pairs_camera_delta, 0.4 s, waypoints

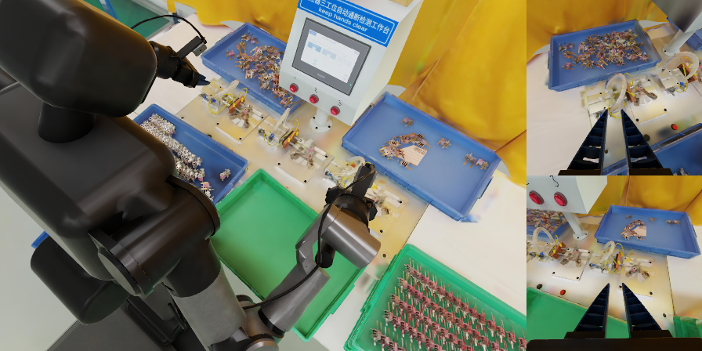R 237 54 905, 30 -23 93, 90 38 -21, 22. L -191 -310 1117, 56 2 83, 57 71 -41, 23. Camera 959, 0 -50 -86

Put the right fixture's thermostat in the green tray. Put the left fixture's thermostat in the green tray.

R: position x=+103 y=+9 z=+73 rotation rx=-8.0 ry=-1.0 rz=+3.9 grip=-1 | L: position x=+122 y=+58 z=+47 rotation rx=-6.9 ry=-6.6 rz=+7.6 grip=-1
